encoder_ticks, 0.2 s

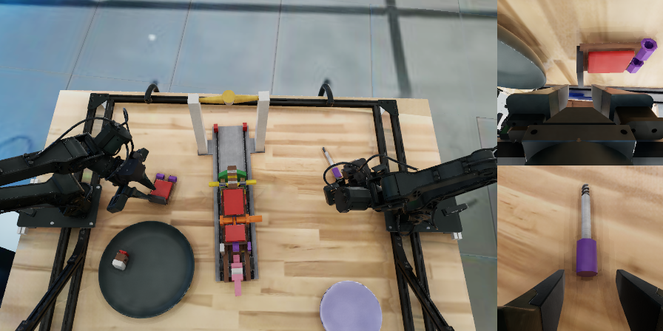R joints 5 59 16 -33 40 67, 95 -296 43, 62 24 -75, 36 -93 1, 37. L joints 46 49 17 -31 38 40, 31 256 72, -25 -67 -70, 97 -22 -14, 27. Camera -307 -1 1037, 40 -1 -92, 1 -100 2
2103,2724,2235,1678,2506,2805,37,2576,2609,2240,1696,2482,2503,27

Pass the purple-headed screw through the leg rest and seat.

2103,2724,2235,1678,2506,2805,38,2568,2596,2228,1711,2475,2469,26
